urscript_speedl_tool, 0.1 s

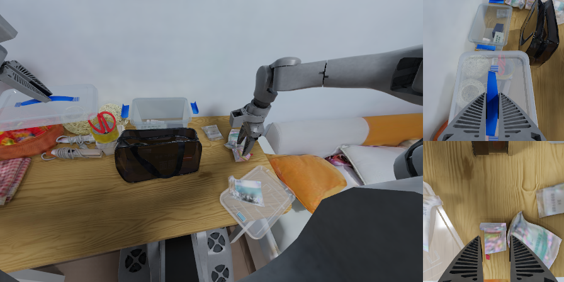R 214 560 497, 0 100 1, -22 -1 98, 60. L -478 365 468, 34 92 20, 40 5 -91, 24. Base. Head -15 49. Camera 633, 10 73 68, 99 -14 0

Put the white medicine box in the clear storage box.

speedl(in_tool([0.005, 0.000, 0.005, 0.00, 0.00, 0.00]), a=5) # right
rq_move(124) # right
speedl(in_tool([0.000, 0.000, 0.000, 0.00, 0.00, 0.00]), a=5) # left
rq_move(214) # left
set_base([0.000, 0.000, 0.00])
set_head([0.00, 0.00])
